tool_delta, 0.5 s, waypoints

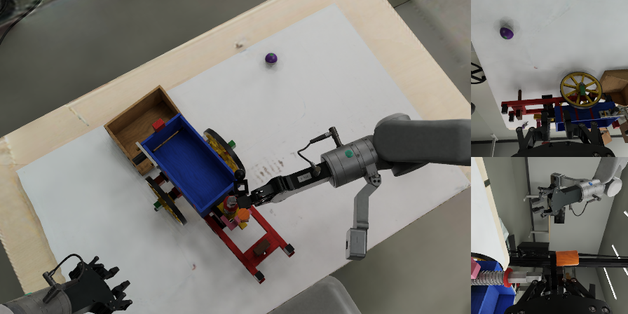R 16 795 187, -93 8 -35, -5 -100 -7, 7. L -188 845 74, 38 86 33, -65 0 76, 21. Camera 1038, 0 95 31, 100 0 0

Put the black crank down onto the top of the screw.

R507496512491504496493 L500500500501500500499
